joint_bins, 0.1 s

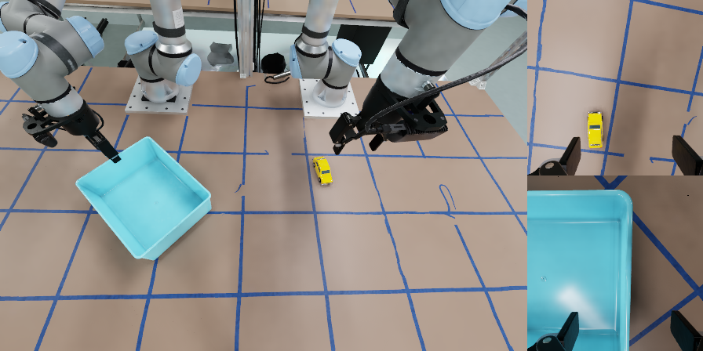R joints 65 -98 128 -121 -86 16, 416 -399 133, 4 5 -100, -67 -74 -7, 88. L joints -88 -92 -92 -86 87 -8, 518 249 311, 3 -5 -100, 17 -98 6, 88. Camera 814 19 706, -50 6 -87, 2 100 6

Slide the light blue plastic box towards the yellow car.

128 128 128 128 128 128 255 128 128 128 128 128 128 255
